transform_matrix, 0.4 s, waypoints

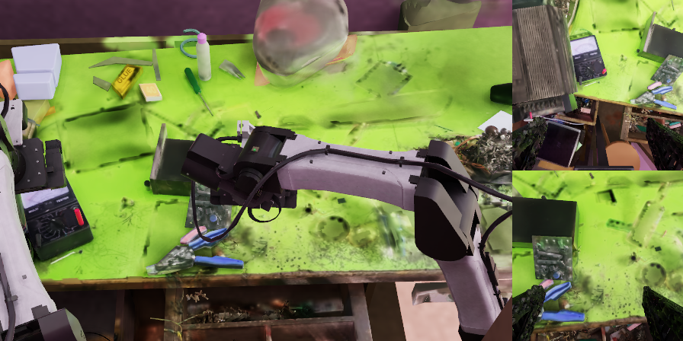R 314 10 170, 59 -15 -79, -24 -97 1, 94. L 279 356 314, 47 -1 -88, 1 -100 2, 94. Camera -331 129 1040, 61 -11 -78, -18 -98 0
right matrix: 0.767 -0.243 0.594 0.314 -0.188 -0.970 -0.154 0.010 0.613 0.006 -0.790 0.170; gripper: 0.094
left matrix: 0.883 0.015 0.468 0.279 0.023 -1.000 -0.012 0.356 0.468 0.022 -0.883 0.314; gripper: 0.094

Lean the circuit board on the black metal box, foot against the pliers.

right matrix: 0.770 -0.244 0.590 0.315 -0.181 -0.969 -0.166 0.011 0.612 0.021 -0.791 0.167
left matrix: 0.883 0.015 0.468 0.279 0.024 -1.000 -0.012 0.356 0.468 0.022 -0.883 0.314
